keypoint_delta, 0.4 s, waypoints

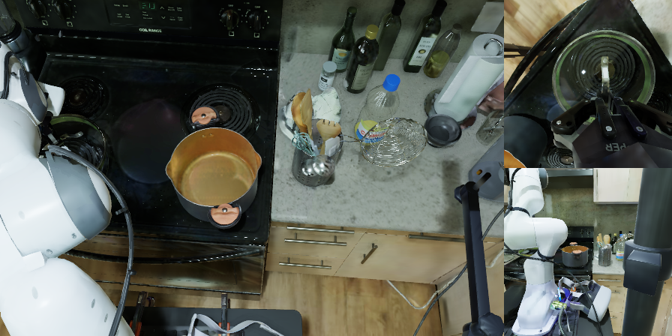R -498 958 556, 0 100 -1, -67 1 75, 14. Camera 1098, 0 89 45, 100 0 0

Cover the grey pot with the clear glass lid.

R604403487490501509510501488
